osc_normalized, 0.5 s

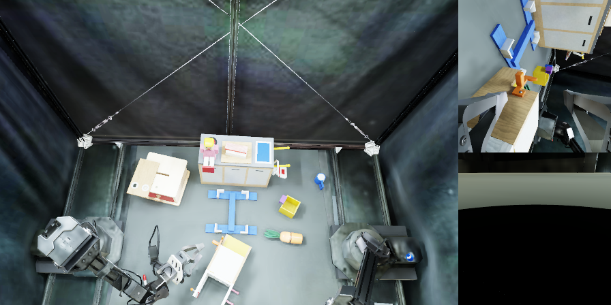R -212 -21 39, 45 89 -2, -89 45 0, 39. L -24 88 113, 69 -64 -33, 31 -16 94, 64. Camera -214 14 1245, 44 -1 -90, 2 -100 2

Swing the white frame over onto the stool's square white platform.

[0.015, 0.020, 0.004, 0.001, -0.006, 0.000, -0.22, 0.000, 0.000, 0.000, 0.000, 0.000, 0.000, -1.00]
